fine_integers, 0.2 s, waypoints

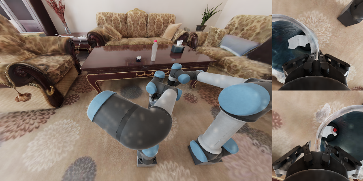R 516 -30 344, 1 -1 -100, -58 82 -1, 51. L 386 151 344, 1 0 -100, -58 82 -1, 5. Camera -164 346 972, 74 -3 -68, -3 -100 1
51570,-2984,34372,-9456,29890,-132,5088,38589,15070,34423,-9477,29891,-60,526

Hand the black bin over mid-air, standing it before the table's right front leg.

51407,-3073,33669,-9481,29968,-88,1092,38595,15066,34420,-9470,29897,-43,0
